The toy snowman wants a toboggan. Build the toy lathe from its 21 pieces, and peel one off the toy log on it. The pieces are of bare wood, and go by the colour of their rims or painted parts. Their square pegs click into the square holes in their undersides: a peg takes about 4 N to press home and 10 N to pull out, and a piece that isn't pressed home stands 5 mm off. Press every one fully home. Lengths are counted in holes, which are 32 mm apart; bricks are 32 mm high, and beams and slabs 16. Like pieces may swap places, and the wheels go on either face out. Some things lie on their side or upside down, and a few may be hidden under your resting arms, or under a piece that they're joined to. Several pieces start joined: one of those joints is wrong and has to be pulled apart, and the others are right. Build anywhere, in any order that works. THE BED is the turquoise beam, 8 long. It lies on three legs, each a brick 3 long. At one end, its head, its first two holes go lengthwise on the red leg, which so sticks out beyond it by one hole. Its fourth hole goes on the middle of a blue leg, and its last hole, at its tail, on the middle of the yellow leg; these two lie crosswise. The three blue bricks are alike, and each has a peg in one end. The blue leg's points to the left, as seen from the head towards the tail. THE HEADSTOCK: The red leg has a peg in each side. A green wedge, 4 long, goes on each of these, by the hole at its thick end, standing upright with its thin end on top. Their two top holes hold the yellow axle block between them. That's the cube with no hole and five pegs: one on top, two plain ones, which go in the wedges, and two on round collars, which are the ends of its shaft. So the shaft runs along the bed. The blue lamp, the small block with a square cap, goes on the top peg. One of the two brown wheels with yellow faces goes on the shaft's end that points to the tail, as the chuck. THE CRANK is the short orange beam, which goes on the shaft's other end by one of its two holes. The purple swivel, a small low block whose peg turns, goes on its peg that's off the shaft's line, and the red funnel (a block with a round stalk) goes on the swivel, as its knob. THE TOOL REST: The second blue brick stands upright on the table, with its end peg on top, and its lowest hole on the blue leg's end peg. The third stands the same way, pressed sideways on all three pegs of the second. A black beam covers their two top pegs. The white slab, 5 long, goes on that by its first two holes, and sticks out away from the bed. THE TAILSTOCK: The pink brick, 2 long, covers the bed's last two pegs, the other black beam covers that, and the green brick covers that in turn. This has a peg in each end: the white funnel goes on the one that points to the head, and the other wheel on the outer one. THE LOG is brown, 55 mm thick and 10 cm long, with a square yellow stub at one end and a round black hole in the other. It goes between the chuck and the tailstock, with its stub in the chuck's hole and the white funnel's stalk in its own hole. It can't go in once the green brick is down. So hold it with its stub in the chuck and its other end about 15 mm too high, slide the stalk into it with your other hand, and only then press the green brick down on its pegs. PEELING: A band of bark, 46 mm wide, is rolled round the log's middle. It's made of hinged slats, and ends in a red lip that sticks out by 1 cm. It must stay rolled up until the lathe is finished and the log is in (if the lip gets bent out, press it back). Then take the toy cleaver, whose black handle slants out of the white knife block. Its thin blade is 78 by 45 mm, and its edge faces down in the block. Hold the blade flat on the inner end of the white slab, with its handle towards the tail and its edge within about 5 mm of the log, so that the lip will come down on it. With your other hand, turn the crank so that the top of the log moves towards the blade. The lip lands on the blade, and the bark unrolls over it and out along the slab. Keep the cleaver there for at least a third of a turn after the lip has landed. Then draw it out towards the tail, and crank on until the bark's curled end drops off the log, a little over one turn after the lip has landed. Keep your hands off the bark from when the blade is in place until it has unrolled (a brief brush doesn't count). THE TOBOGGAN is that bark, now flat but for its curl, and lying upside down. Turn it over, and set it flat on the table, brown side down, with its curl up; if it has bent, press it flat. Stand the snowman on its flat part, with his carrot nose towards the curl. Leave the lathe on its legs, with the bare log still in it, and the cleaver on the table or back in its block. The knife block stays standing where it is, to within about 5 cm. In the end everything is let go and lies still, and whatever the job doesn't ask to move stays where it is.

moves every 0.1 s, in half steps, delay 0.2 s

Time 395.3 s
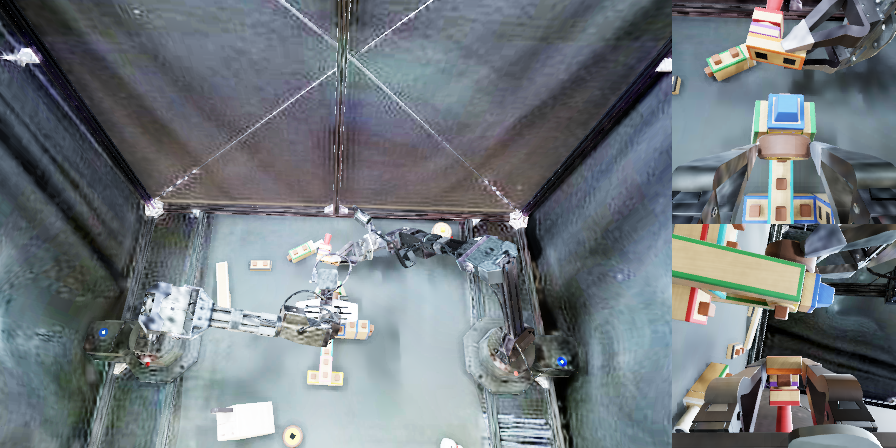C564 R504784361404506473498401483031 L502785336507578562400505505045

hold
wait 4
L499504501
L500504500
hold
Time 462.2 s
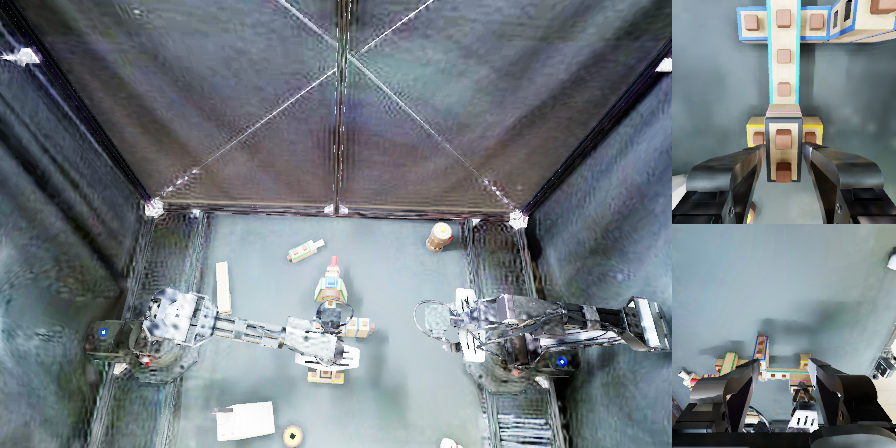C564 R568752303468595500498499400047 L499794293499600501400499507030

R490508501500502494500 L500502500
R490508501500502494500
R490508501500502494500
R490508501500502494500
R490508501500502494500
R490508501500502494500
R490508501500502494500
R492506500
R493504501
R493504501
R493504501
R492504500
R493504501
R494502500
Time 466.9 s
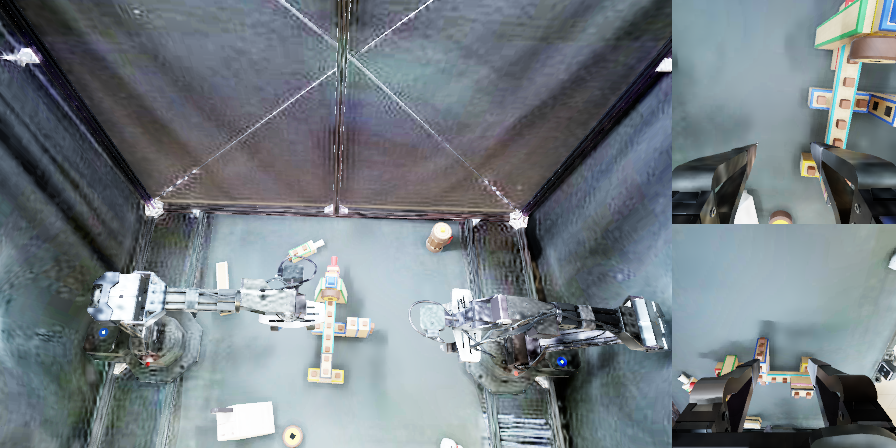C564 R567753303470595500497499400047 L477777317498600507400498497047

L371506563509488497500
L368518551510488499500
L365526546510488499500
L371540534508490500500
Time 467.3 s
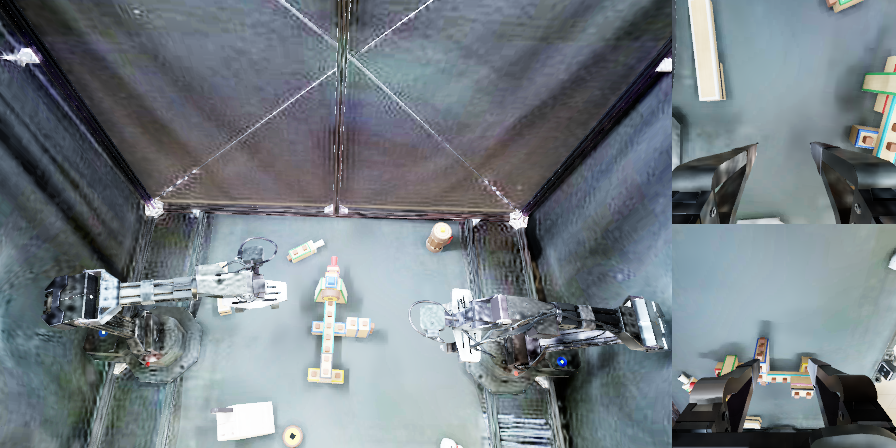C564 R567753303470595500497499400047 L454777329498599513401500490047

L374552529508490500500
L407578516507492501500
L438596511504494501500
L470582507
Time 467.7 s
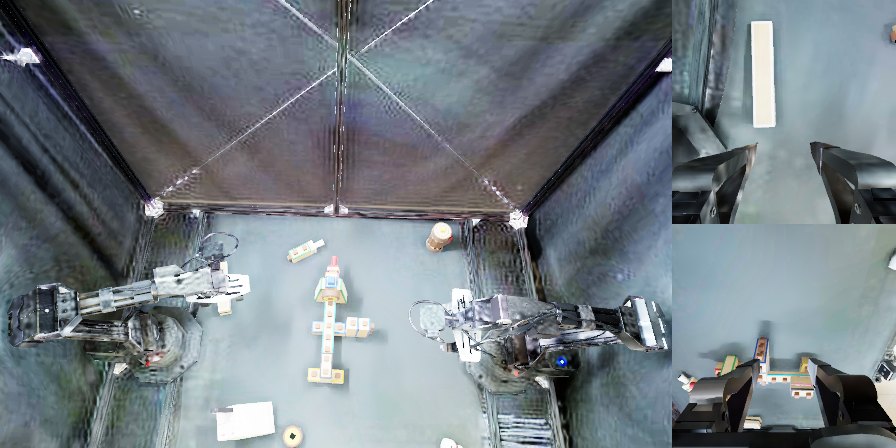C564 R567753303470595500497499400047 L432784335498598517401501483047

L487558507
L494540506
L496532504
L496522504
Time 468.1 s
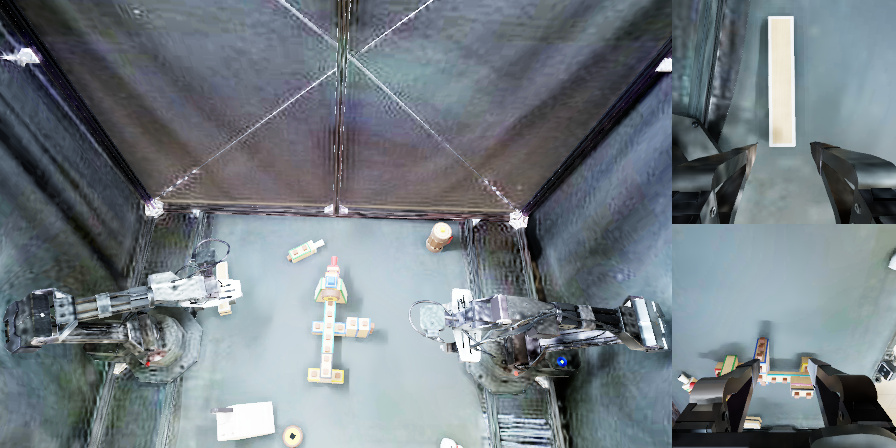C564 R567753303470595500497499400047 L426795337498598519402501483047

L494516500
L494510500
L494508500
L496508501
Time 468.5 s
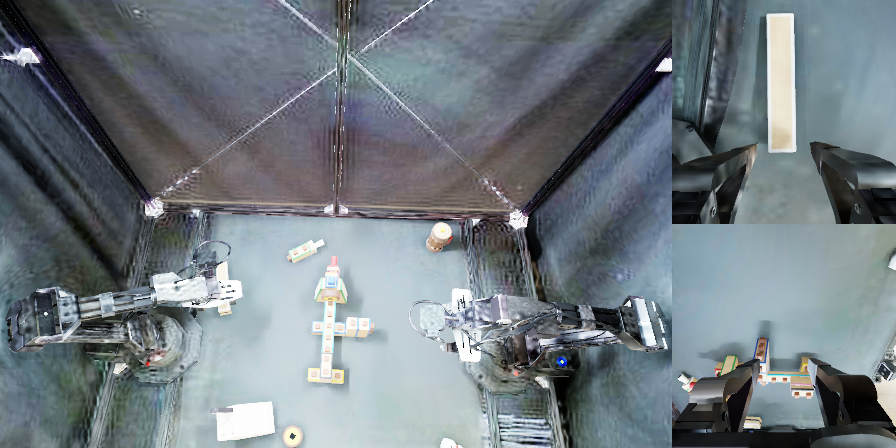C564 R567753303470595500497499400047 L426798337498598519402501483047

L497508500
L496508499
L496508501
L496508501
L496508499
L496508499
L496508499
L497508500
L496508499
L497506500
L497506500
L497506500
L497506500
L497504500
L497506500
L499504499
L497506500
L497506500
L497506500
L497504500
L497512500
L499518501
L499528504
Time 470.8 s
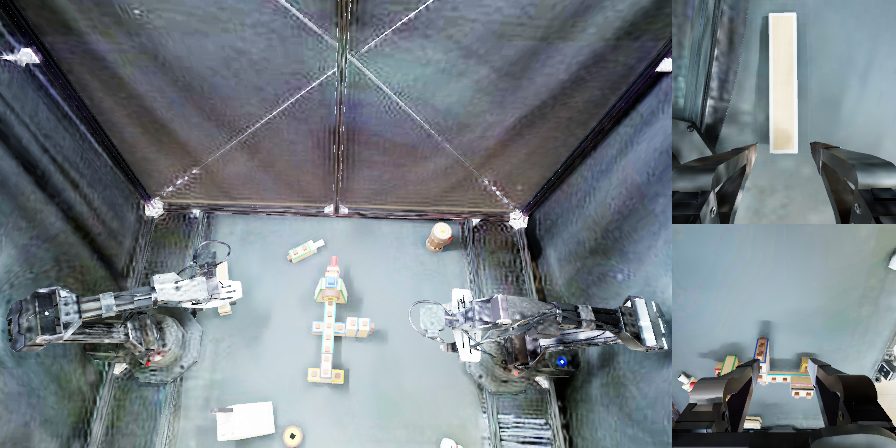C564 R567753303470595500497499400047 L426799337497598519402501482047

L497536508
L497542508
L499542507
L499532504
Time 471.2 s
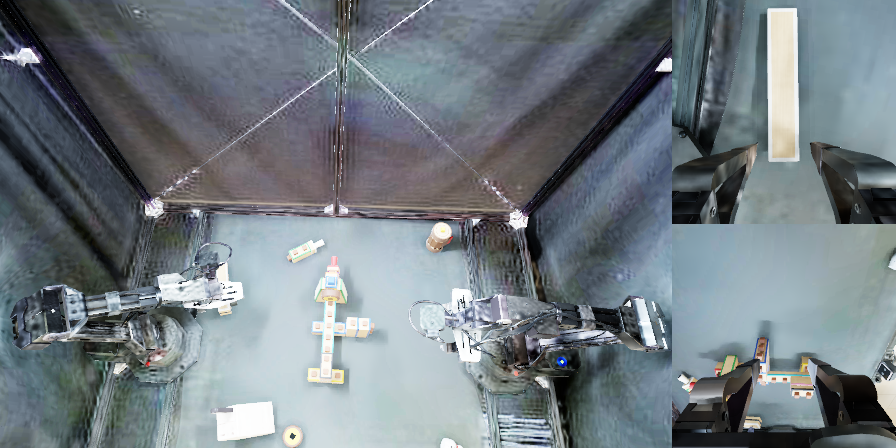C564 R567753303470595500497499400047 L426803338497598519402500483047

L499526504
L497524506
L496522504
L497520503
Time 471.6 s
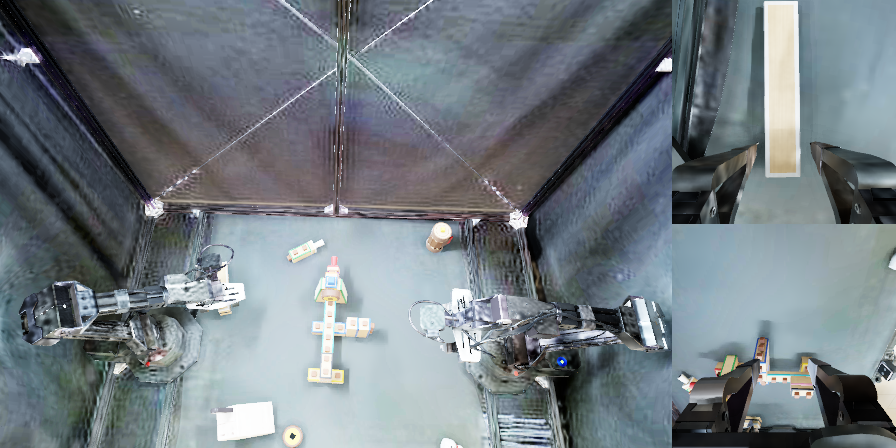C564 R567753303470595500497499400047 L426808339497598519402500483047

L496520501
L497516500
L497514503
L496514501
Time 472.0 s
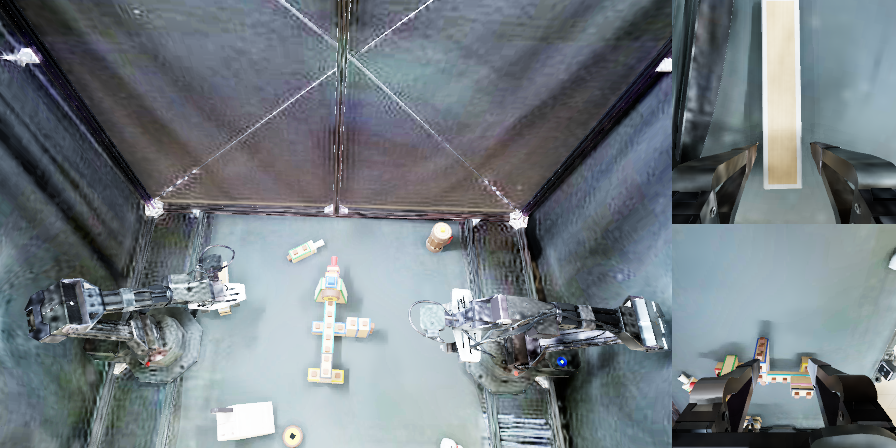C564 R567753303470595500497499400047 L426811339497598519402501483047

L497512500
L496508499
L496504499
L496504499
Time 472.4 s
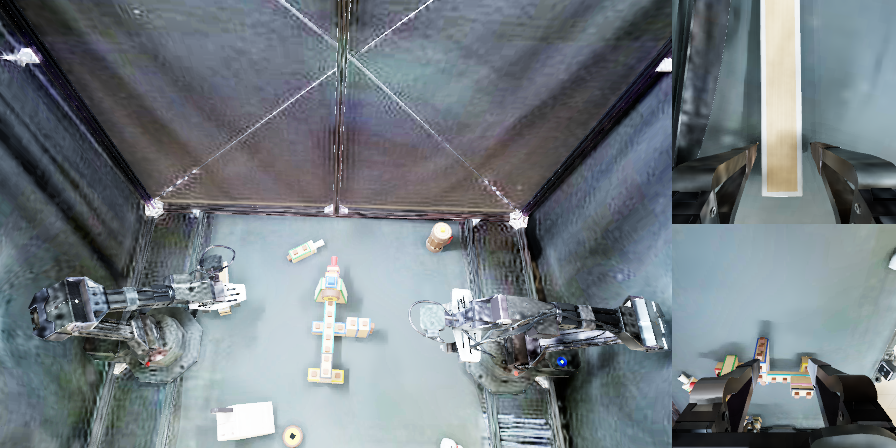C564 R567753303470595500497499400047 L426813340497598519402501483047

L496504499
L496502499
L497502500
L496504499
hold
L499502499
L496504499
hold
L496502499
hold
hold
hold
L497504497
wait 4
L499502499500500500460
L500500500500500500460
L500500500500500500467
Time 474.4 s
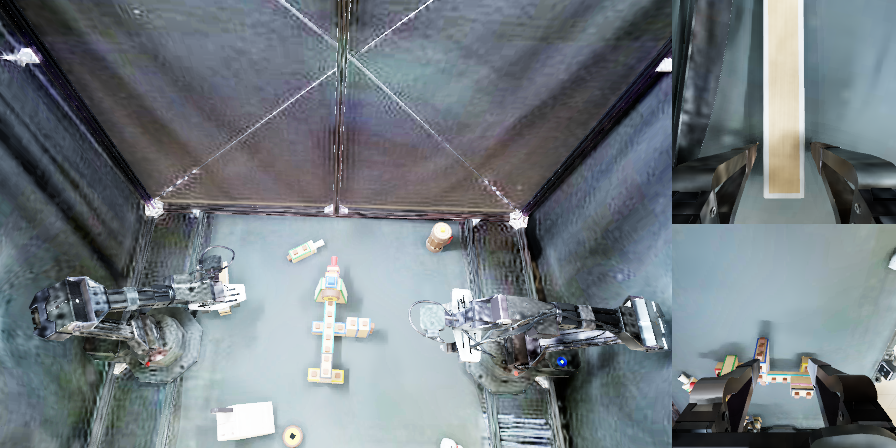C564 R567753303470595500497499400047 L425814340497598519402500482040

L500500500500500500470
L500498500500500500470
L500500500500500500470
hold
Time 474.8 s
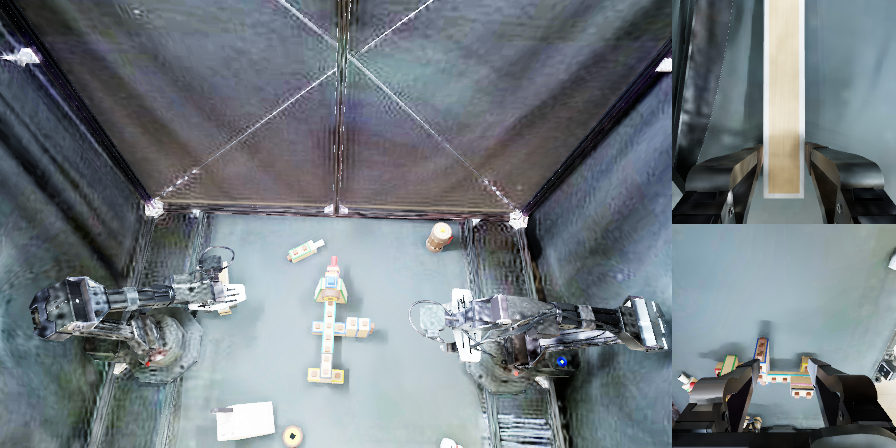C564 R567753303470595500497499400047 L425814340497598519402500482031

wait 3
L500484500
L501470501
L507436504
L517408509
L520376509503502497490
L520354509
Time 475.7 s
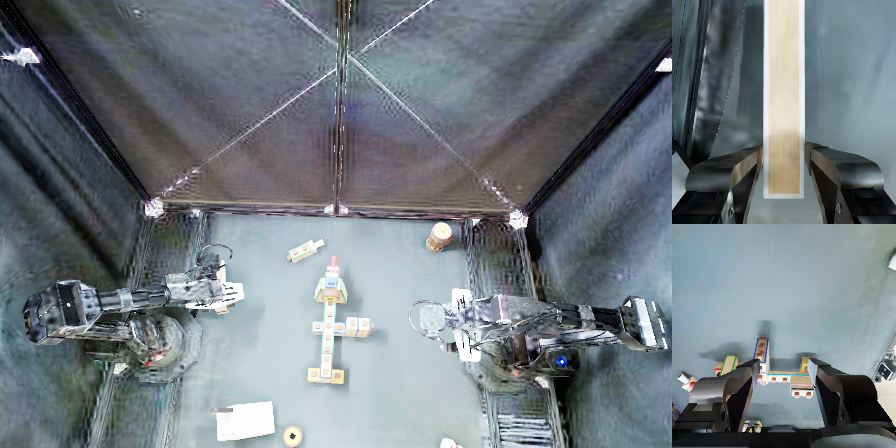C564 R567753303470595500497499400047 L424808339495598518402498482031

L541350505500520494490
L562356500499536493490
L598386499497554491490
L620412499497564491490
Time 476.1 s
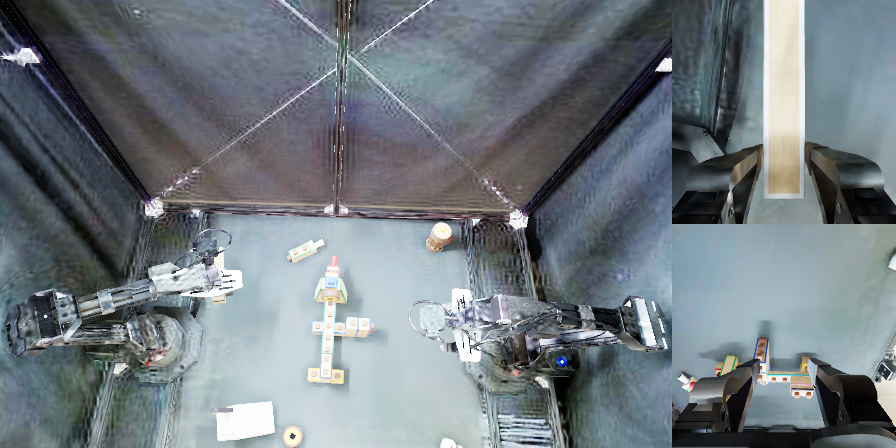C564 R567753303470595500497499400047 L428786341496598518401498488031

L637436497500570492490
L641448492501570490490
L644456487501570490490
L647460484501570487490
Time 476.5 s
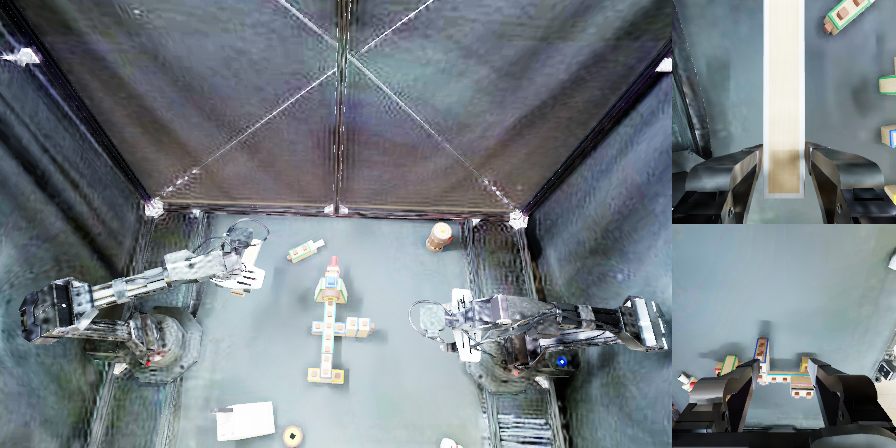C564 R567753303470595500497499400047 L447773341505599516404500527031

L649464477503570486490
L646468471503570486490
L645472461506572486490
L643474457506570486490
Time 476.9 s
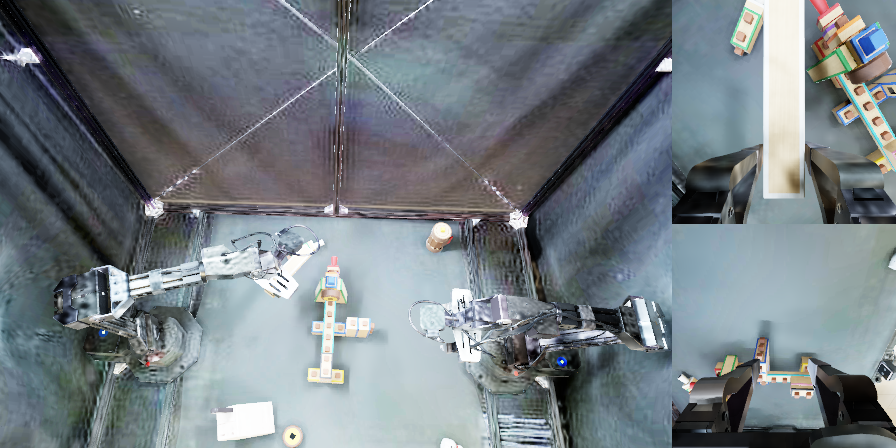C564 R567753303470595500497499400047 L472769339514598512424503565031

L642476450507570482490
L639480444507570482490
L636484439509570480490
L633488433507570479490
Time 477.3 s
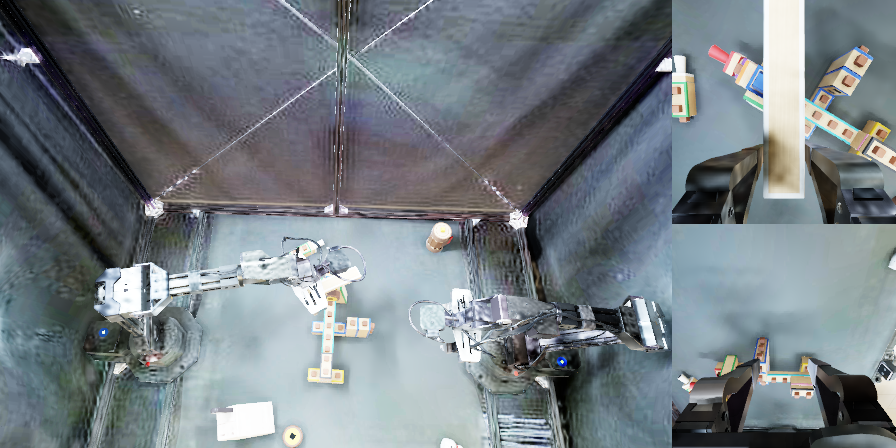C564 R567753303470595500497499400047 L495769332522597507460502592031

L616506439506558480490
L602522450504544482490
L567520468502526484490
L537510483501512487490
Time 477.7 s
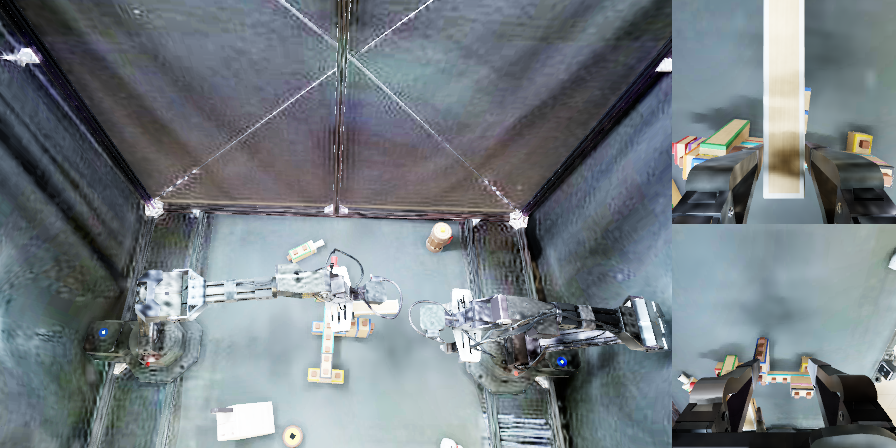C564 R567753303470595500497499400047 L516775323529596501498500600031

L518494490500504489490
L510494493500502492490
L507488496499502493490
L509482494499502493490
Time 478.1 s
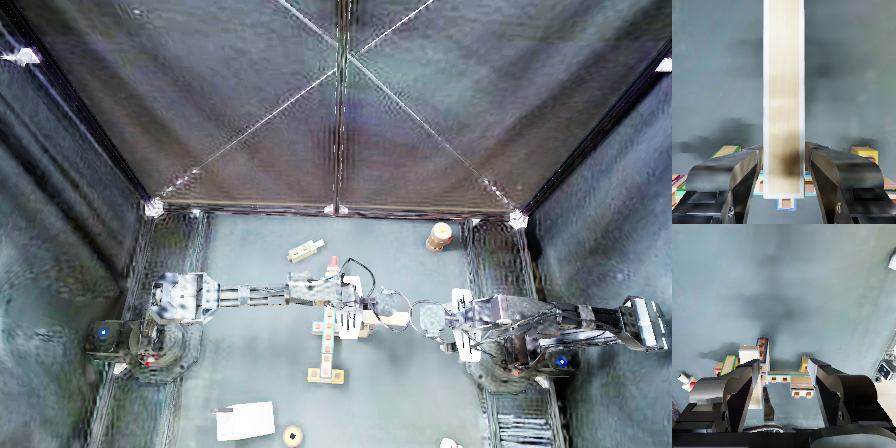C564 R567753303470595500497499400047 L521781320531595499505499600031

L507476493499502493490
L506474492500502492490
L506474494500502492490
L506474494499502493490
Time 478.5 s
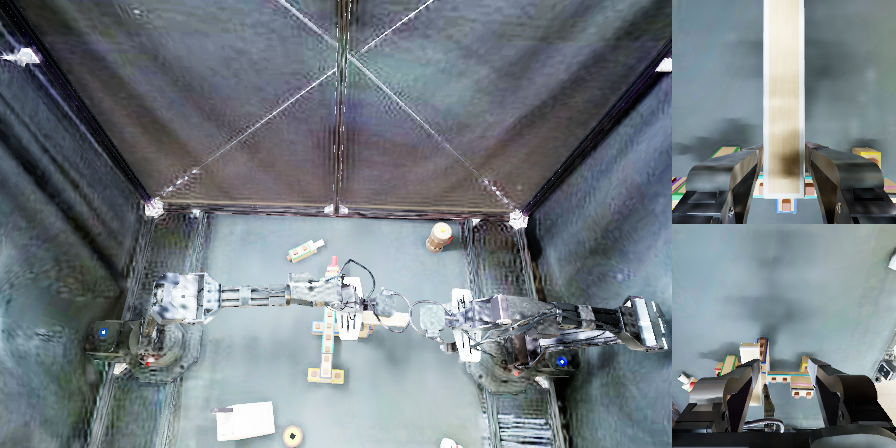C564 R567753303470595500497499400047 L521783320531595499506499600031

L507468493499502493490
L506470494499502493490
L507470493500502492490
L509470492500502492490
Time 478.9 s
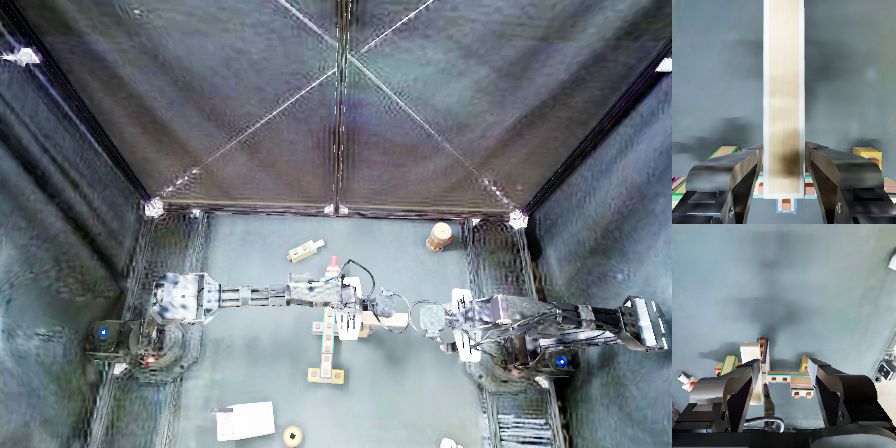C564 R567753303470595500497499400047 L521783320531595499506499600031

L510468493500502492490
L509470494500502492490
L509470494499502493490
L507468493500502492490
L509468494499502490490
L510468493499502490490
L509468494499502490490
L507468493500502492490
L507468493500502492490
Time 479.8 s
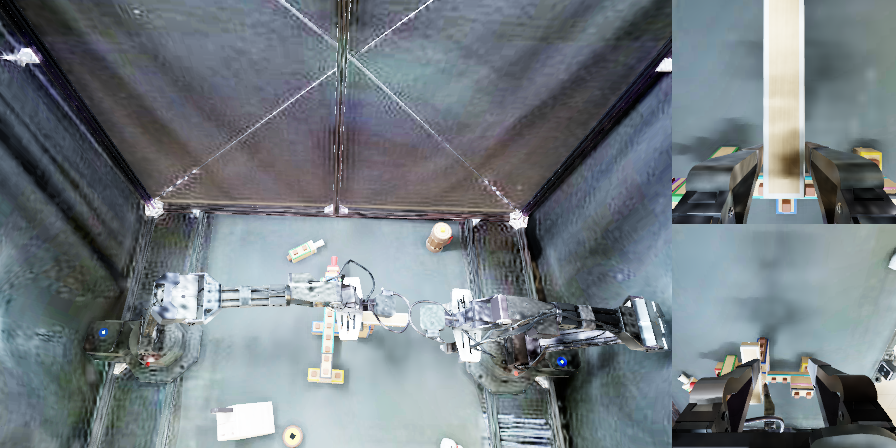C564 R567753303470595500497499400047 L521783320531595499506499600031

L506468494499502493490
L506468492499502493490
L506468494500502492490
L509466492500502492490
L507470496500502492490
L509468494499502490490
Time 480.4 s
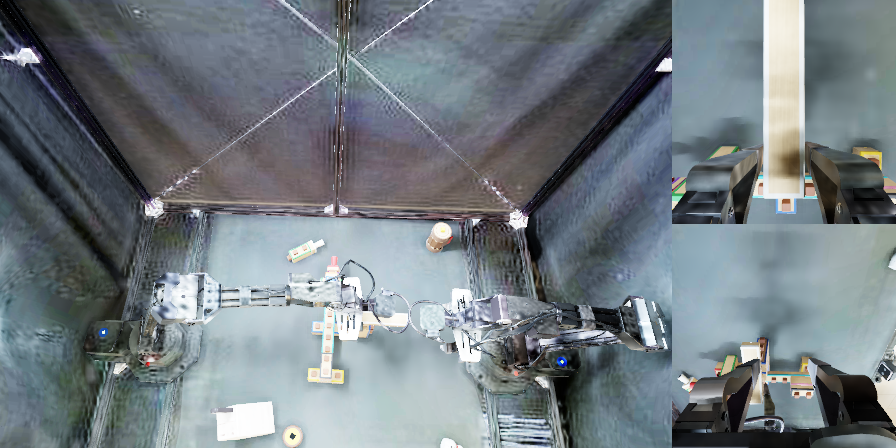C564 R567753303470595500497499400047 L521783320531595499506499600031

L509472492499502490490
L509478492499502490490
L509482492499502490490
L509484492499502490490
L510486490499502490490
L511486489499504490490
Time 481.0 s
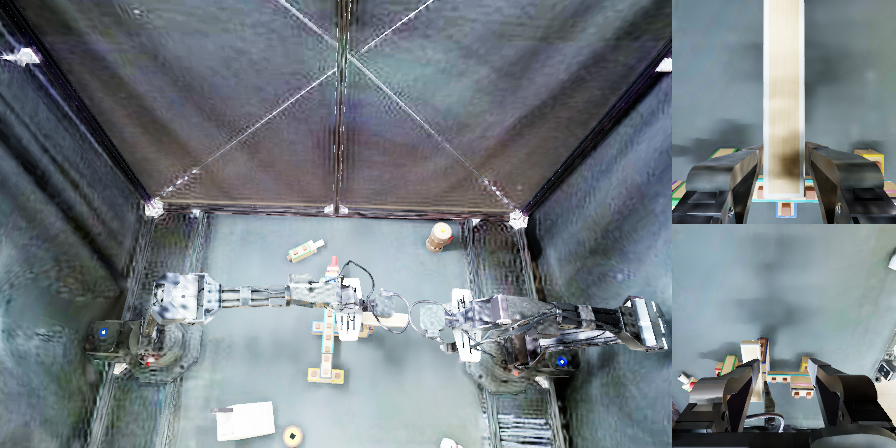C564 R567753303470595500497499400047 L521785320532595499505499600031

L510486490499504490490
L509486492499502490490
L506484492500502492490
L507482493499502493490
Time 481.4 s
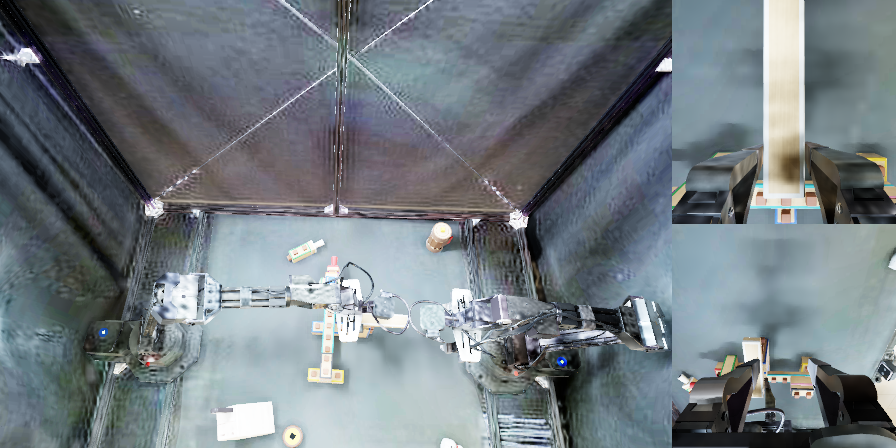C564 R567753303470595500497499400047 L522787320533594499506499600031

L506484492499502493490
L504488490500502494490
L500500500500500500490
hold
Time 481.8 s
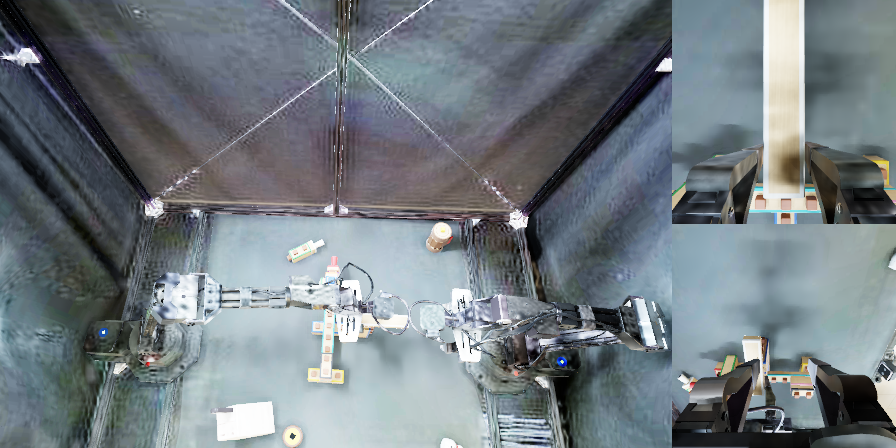C564 R567753303470595500497499400047 L522788320534594499506499600031

L500496500
L500496497
L500494497
L501492496
L501490496
L500488497
L501486496
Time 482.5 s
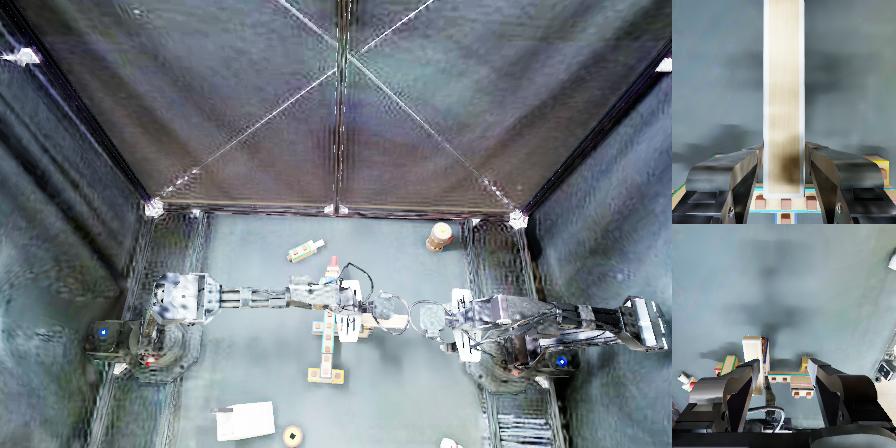C564 R567753303470595500497499400047 L522788320534594499506499600031

L501486496
L501486496
L501486496
L500488497
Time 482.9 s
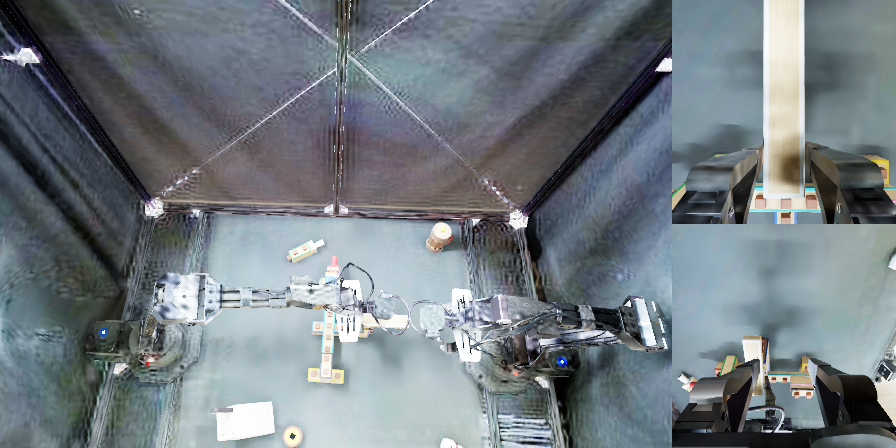C564 R567753303470595500497499400047 L522788320534594499506499600031

L497488500500502500490
L494490500
L492492500500504503490
L487494501500504506490
L484490501500502506490
L484490498499502507490
L484494498499502507490
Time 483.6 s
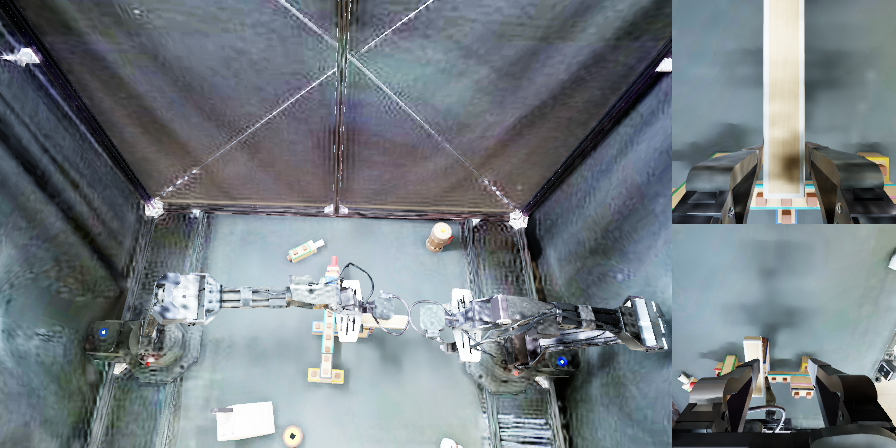C564 R567753303470595500497499400047 L522788320532595499507499600031

L494492500499502501490
L508488500500500494490
L517490500500500489490
L521492499500500486490
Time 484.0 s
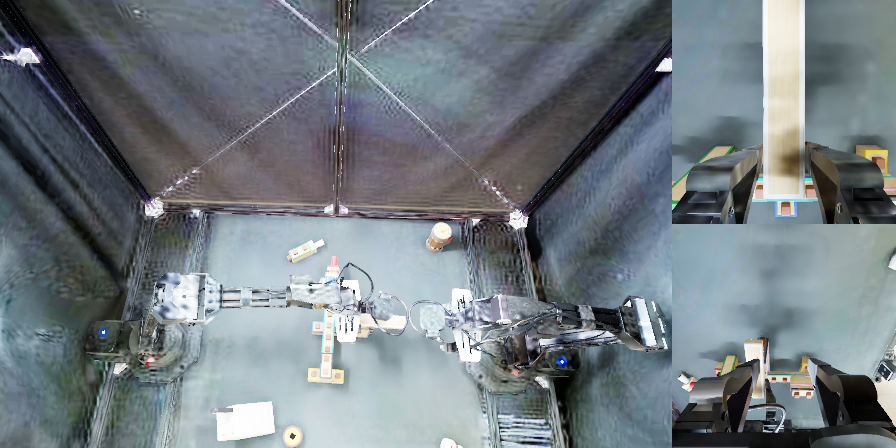C564 R567753303470595500497499400047 L520788320530595499507499600031

L509488497499500493490
L496488496499500501490
L484488496499500507490
L479488493499502510490
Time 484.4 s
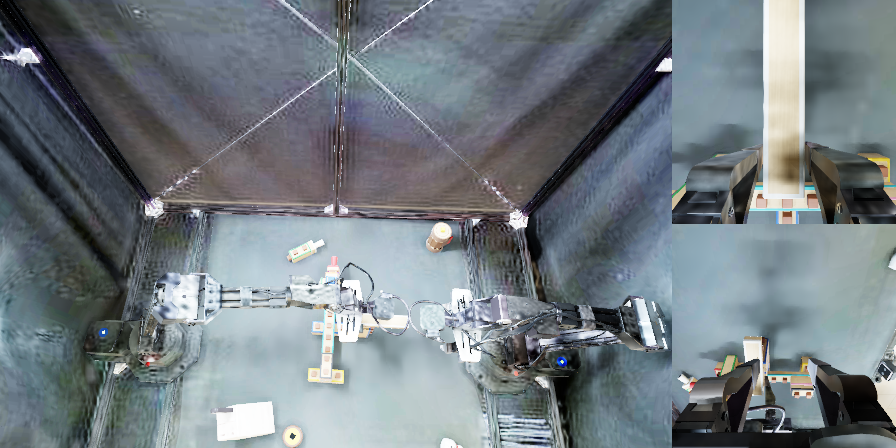C564 R567753303470595500497499400047 L522788320533594499507499600031

L492486494500502503490
L507486496500502494490
L520486494500500489490
L523488494500500486490
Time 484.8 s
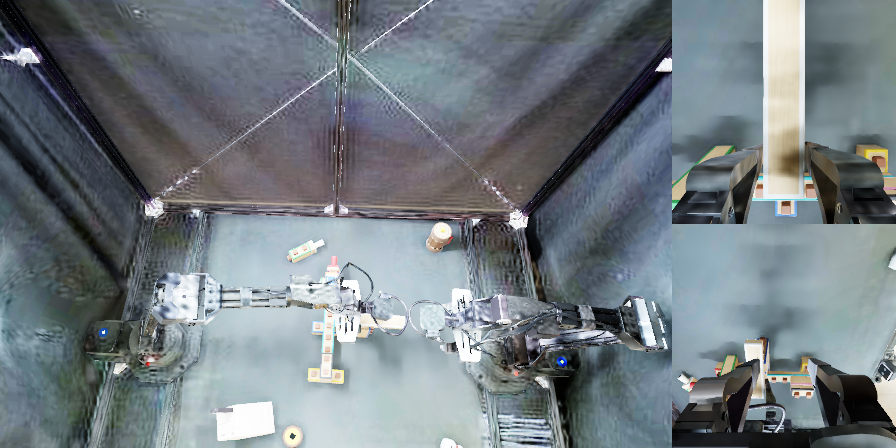C564 R567753303470595500497499400047 L520788320529596499507499600031

L510488493499500493490
L496490490499500501490
L487486490499502504490
L482484490499502507490
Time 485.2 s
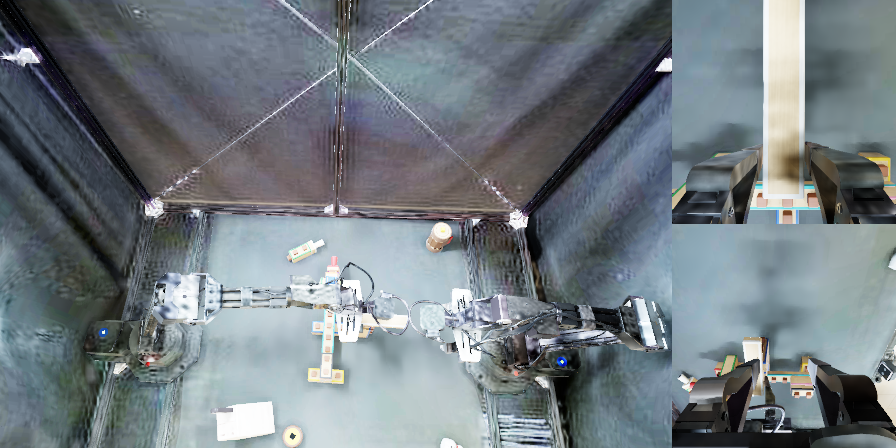C564 R567753303470595500497499400047 L522788320533595499506499600031

L493488487499502501490
L504486490499502496490
L516484490499502490490
L521484490499502487490
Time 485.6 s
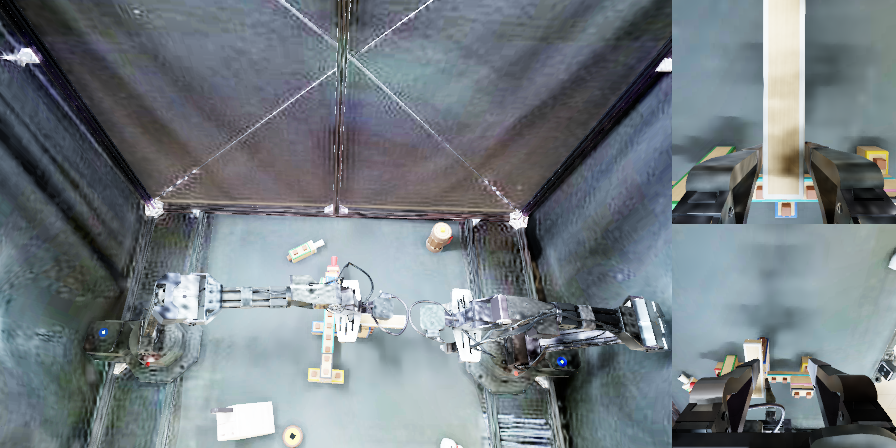C564 R567753303470595500497499400047 L520788320530595499506499600031

L510486490500502492490
L497486489500502500490
L487486484499502504490
L480484483499502507490
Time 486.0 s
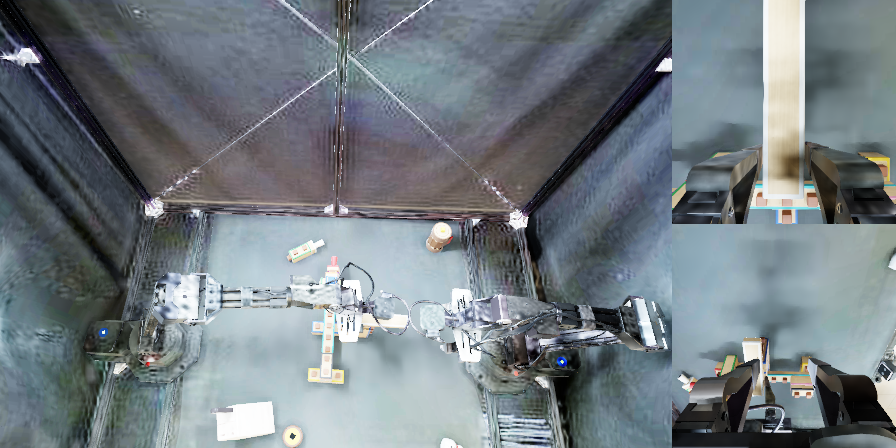C564 R567753303470595500497499400047 L522788320532595499506499600031

L494484486499502501490
L509482486499502493490
L518484487500502489490
L524484487500500486490
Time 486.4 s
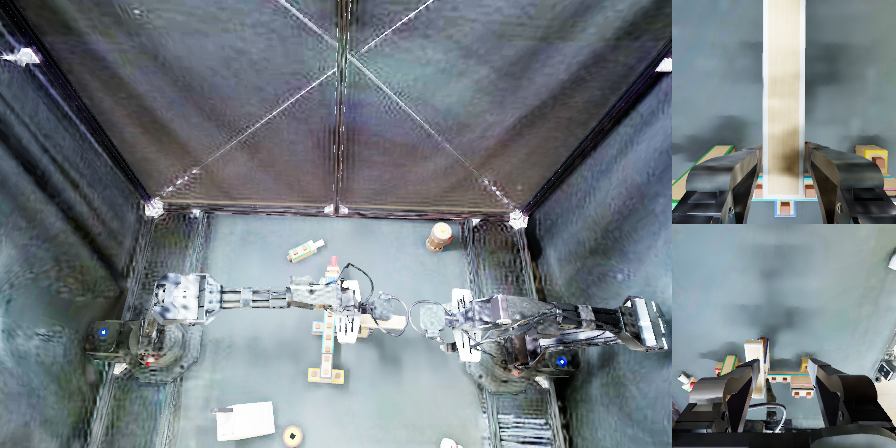C564 R567753303470595500497499400047 L520788320529596499506499600031

L510486485499502493490
L496488484497502500490
L486486486497502506490
L483484486499502507490
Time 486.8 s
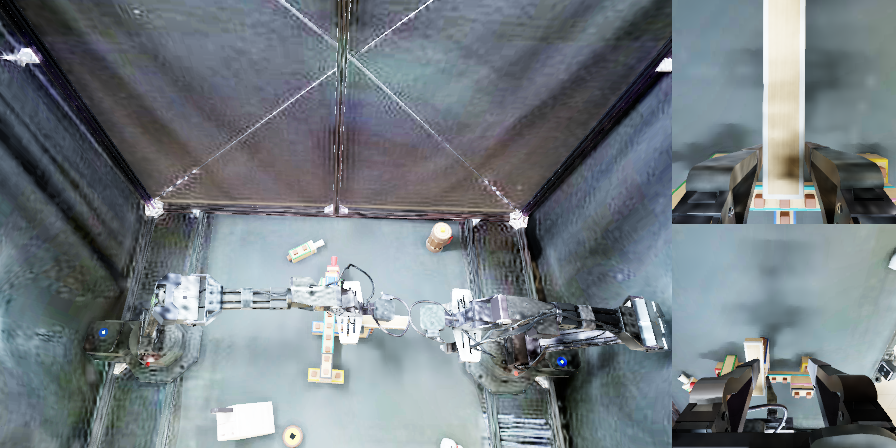C564 R567753303470595500497499400047 L522788319533594500506498600031

L486486486497502506490
L497486491499502499490
L506484497
L510482501499502493490
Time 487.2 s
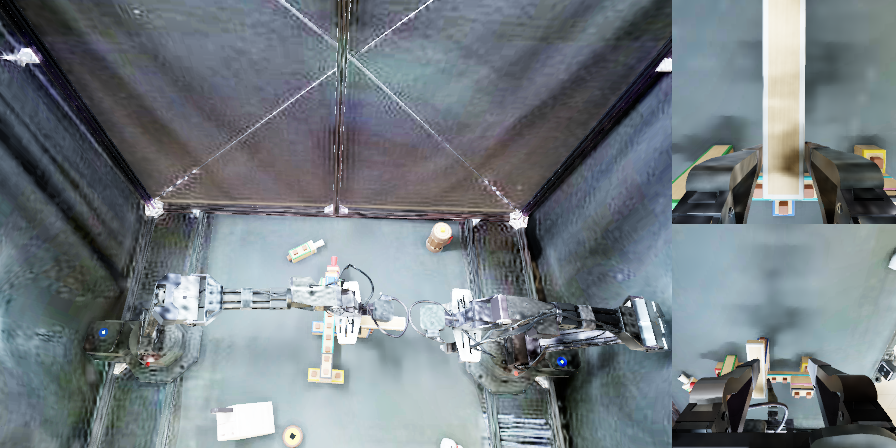C564 R567753303470595500497499400047 L520788319529596499506499600031

L511484503500502492490
L510484501499502493490
L507482499499500493490
L504482499
L503484500
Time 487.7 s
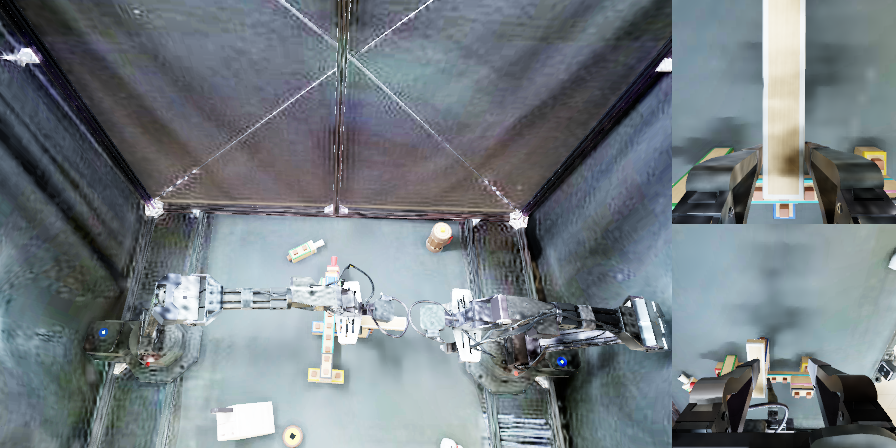C564 R567753303470595500497499400047 L521788319530595499507499600031

L500500500500500500490
hold
L499498499
L501494499
L500494497
L501490499
L500490497
L500488497
L503486497
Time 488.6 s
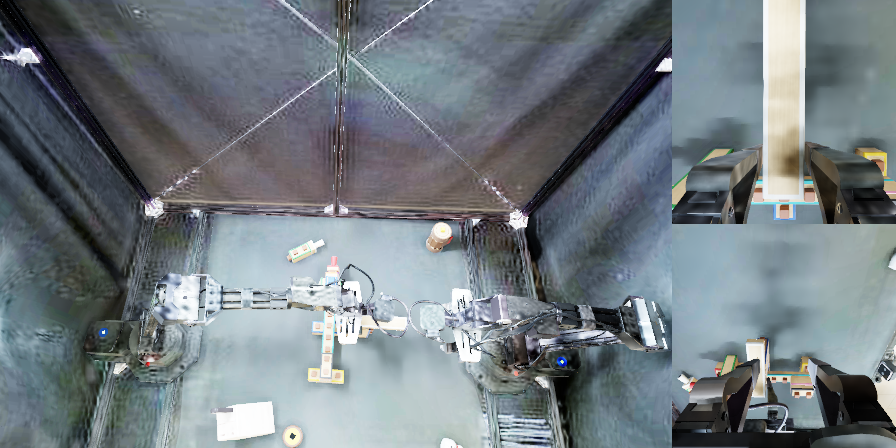C564 R567753303470595500497499400047 L521788319530595499507499600031

L503486497
L503486497
L503486497
L503486497
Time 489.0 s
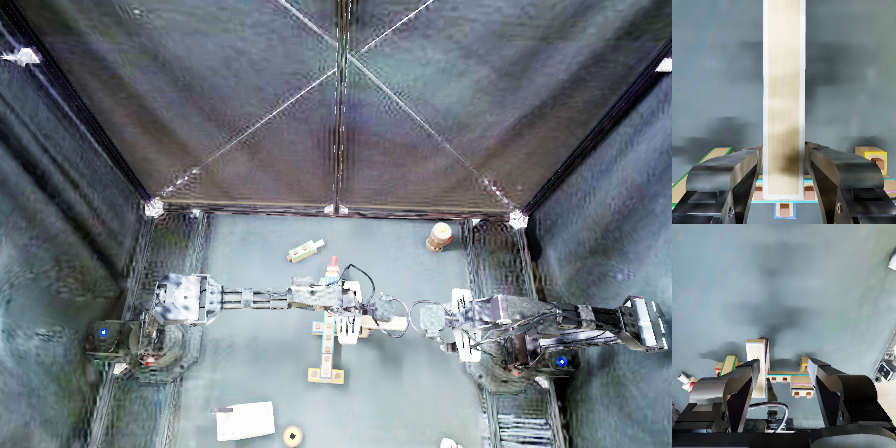C564 R567753303470595500497499400047 L521788319529596499507499600031

L503486497
L503486497
L503486497
L503486497
L503486497
L506480497499500496490
L509474497499500493490
L510474499497500491490
L513474496499500490490
L514476497497500489490
L513476499499500487490
L513476499499498487490
L509478497499500490490
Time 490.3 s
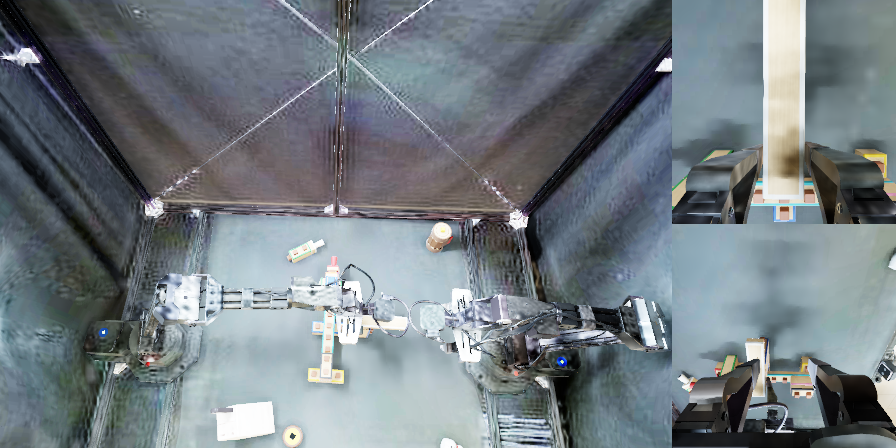C564 R567753303470595500497499400047 L522788319531595499507499600031

L504484499499500493490
L503484497497500494490
L503486497497500494490
L504486499
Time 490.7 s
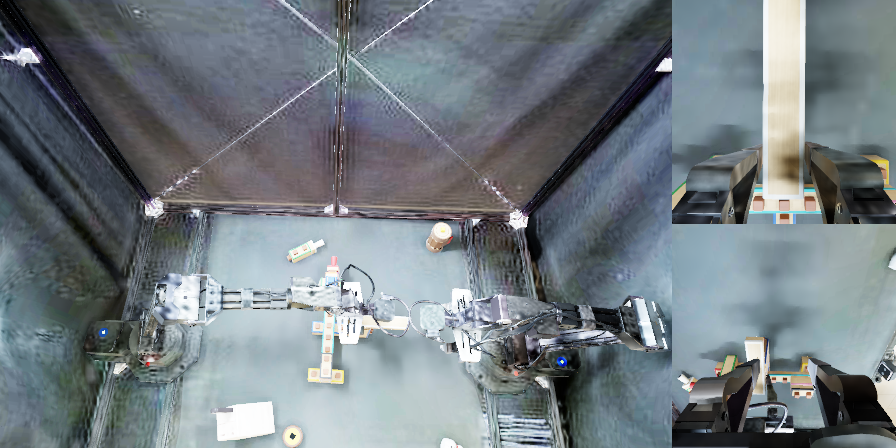C564 R567753303470595500497499400047 L522789319533594499506499600031

L504490499
L504492499
L504494499
L500500500500500500490
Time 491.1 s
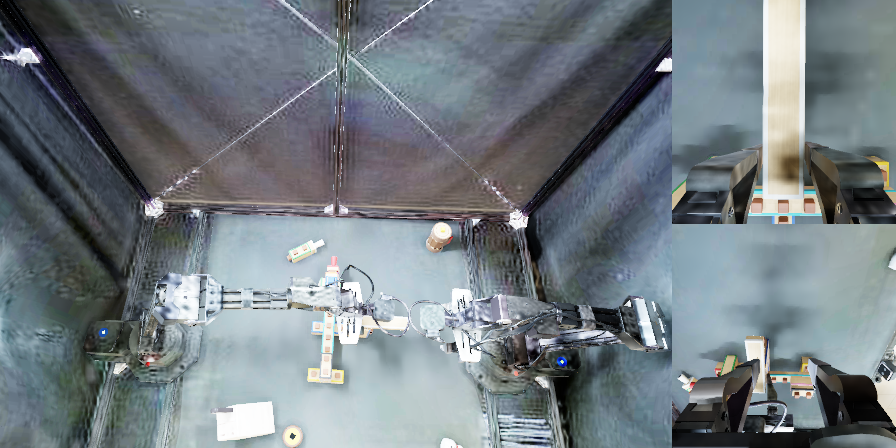C564 R567753303470595500497499400047 L522789319534594499506499600031

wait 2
L501496499
L500494500
L501490499
L500490500
L503486500
L504484499
L503484497
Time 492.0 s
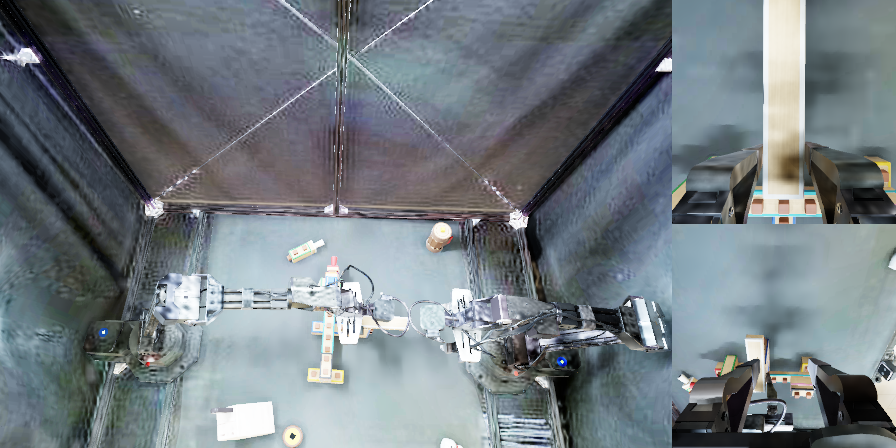C564 R567753303470595500497499400047 L522790319533594499506499600030

L499492499500500500490
L496504499500500503490
L493512499
L493514499
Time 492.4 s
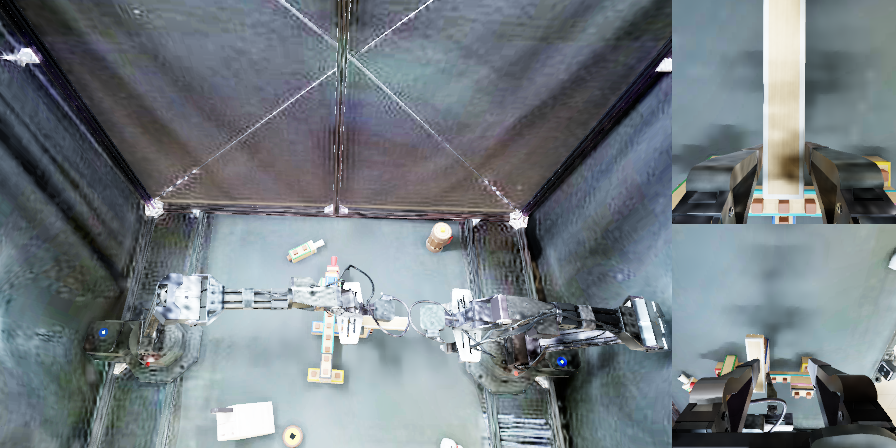C564 R567753303470595500497499400047 L522790319533594499506499600030

L492516500499500504490
L487522499499500507490
L486526500500500508490
L483532500500500511490
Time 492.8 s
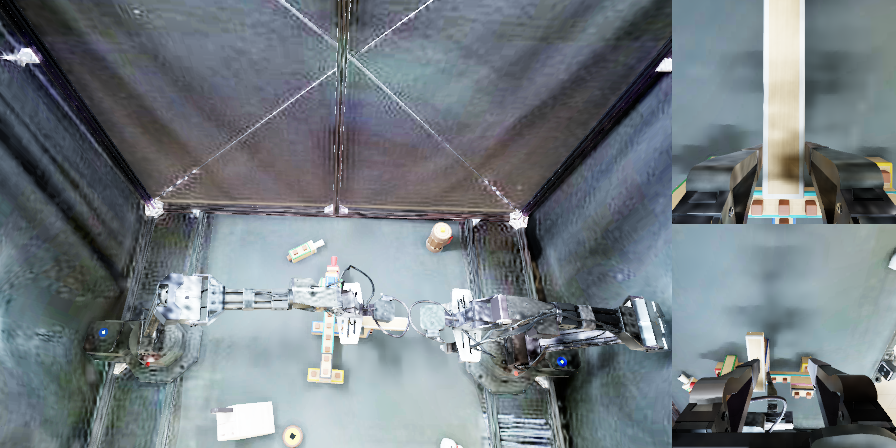C564 R567753303470595500497499400047 L522791319533594499506499600030

L483530500500502508490
L483530500500500508490
L484528501500500508490
L483528500499500510490
L484526498499500510490
L483528500499500510490
L483526500500500508490
L483526500499500510490
L484528501499500510490
L483526500500500508490
L500500500500500500490
L500500500
L497502500
L497502500
L496500501
L499496499
L499496499
L497492500
L499492499
L499492501
L499492499
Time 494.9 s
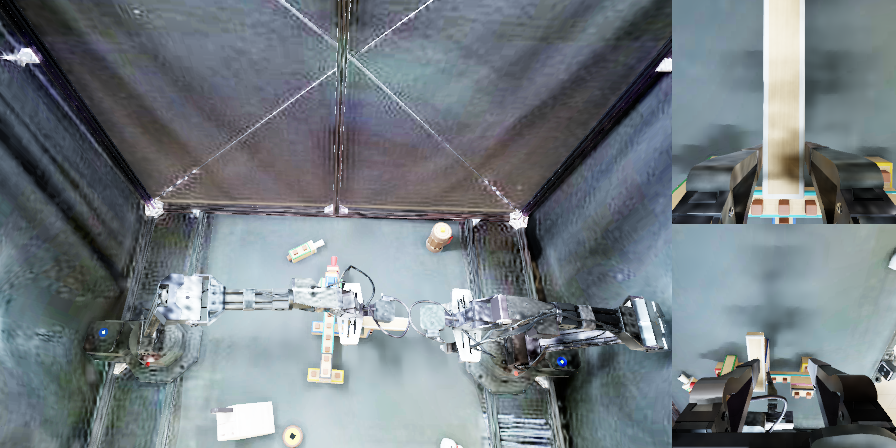C564 R567753303470595500497499400047 L522791319532595499506499600030

L499492501
L499492501
L497492500
L499492499
L497492500
L497492500
L499492501
L499492499500500500518
L497492500500500500518
L499492499500500500514
